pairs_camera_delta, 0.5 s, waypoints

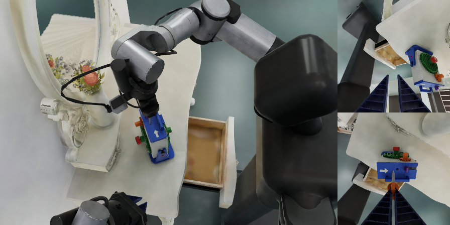R -66 -5 909, -2 47 88, -40 -81 42, 7. L -82 276 848, 33 10 94, -76 -57 32, 20. Camera 1124, 0 -49 -87

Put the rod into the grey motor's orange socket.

R: position x=-1 y=-4 z=+17 rotation rx=+0.0 ry=+1.6 rz=+2.0 grip=-7 | L: position x=+0 y=+0 z=+0 grip=+1
